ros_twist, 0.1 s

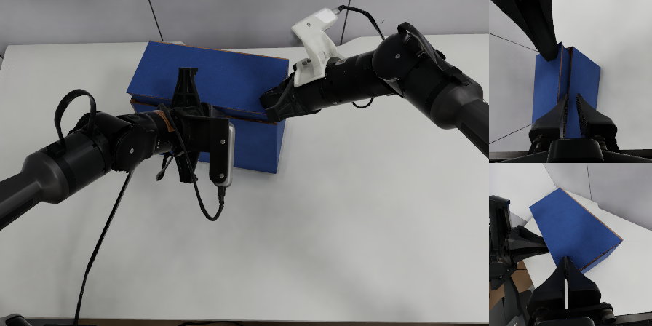R 359 -22 235, 21 72 -66, 69 -59 -42, 0. L 338 62 208, 51 -44 -74, -81 4 -59, 16. Camera -11 -21 851, 40 5 -92, 1 -100 -5

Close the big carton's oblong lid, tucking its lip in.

right_twist: {linear: {x: -0.002, y: 0.000, z: -0.017}, angular: {x: 0.00, y: 0.00, z: 0.00}}
right_gripper: {position: 0.000}
left_twist: {linear: {x: -0.060, y: 0.016, z: 0.016}, angular: {x: 0.03, y: 0.03, z: 0.00}}
left_gripper: {position: 0.016}
